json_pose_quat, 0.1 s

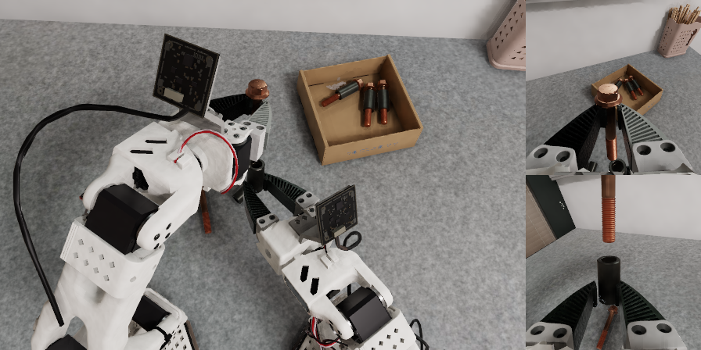R 156 -14 170, 79 56 -26, 52 -83 -21, 17. L 186 -12 265, 77 -50 -40, -48 -86 14, 10. Camera -2 -6 557, 40 -2 -92, 1 -100 2
{"right": {"position": [0.156, -0.014, 0.170], "rotation": [0.249, -0.777, -0.156, -0.557], "gripper": 0.017}, "left": {"position": [0.186, -0.012, 0.265], "rotation": [0.195, 0.819, -0.173, 0.511], "gripper": 0.010}}

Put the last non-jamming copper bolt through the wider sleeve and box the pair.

{"right": {"rotation": [0.249, -0.777, -0.157, -0.556], "gripper": 0.000}, "left": {"position": [0.183, -0.013, 0.260], "rotation": [0.198, 0.820, -0.175, 0.507], "gripper": 0.000}}
